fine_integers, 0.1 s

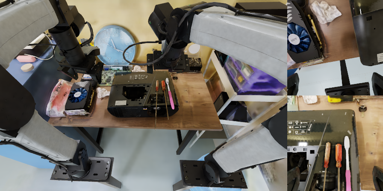R 317 -66 214, 44 4 -90, 5 -100 -2, 97. L 274 232 209, 5 0 -100, -20 -98 -1, 98. Camera -80 -6 548, 63 4 -78, 4 -100 -2
31665,-6644,21449,-30283,-711,-7014,9749,27415,23246,20890,-31217,3157,-805,9773

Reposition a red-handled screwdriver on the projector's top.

31793,-6757,21498,-30365,-717,-7065,9816,27443,23230,20885,-31210,3158,-826,9816
